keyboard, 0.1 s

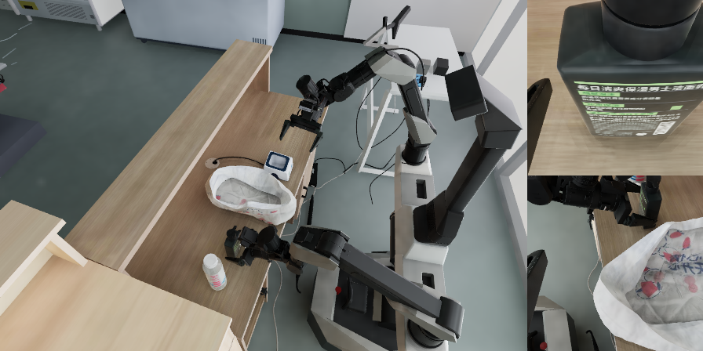R 100 673 666, -47 34 -82, -87 0 50, 100. L -105 931 438, -87 37 32, 34 0 94, 95. Camera 982, -1 78 62, 100 1 0

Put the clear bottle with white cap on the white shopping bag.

L> d6 r1 s3 z2
